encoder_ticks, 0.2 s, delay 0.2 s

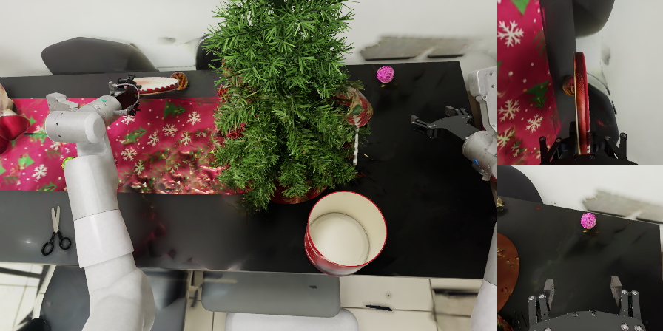R joints 14 19 12 -97 -8 53 42, 569 -321 174, 80 22 -56, 27 -96 1, 71. L joints -38 15 -12 -68 -102 20 60, 664 371 178, 77 -6 -64, 64 -5 77, 15. Camera 156 -2 856, 40 11 -91, 3 -99 -11
2209,2262,2188,944,1960,2651,2529,71,1617,2217,1916,1269,891,2276,2726,15

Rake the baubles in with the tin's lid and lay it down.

2209,2262,2188,944,1960,2651,2529,71,1555,2201,1953,1357,910,2284,2686,0
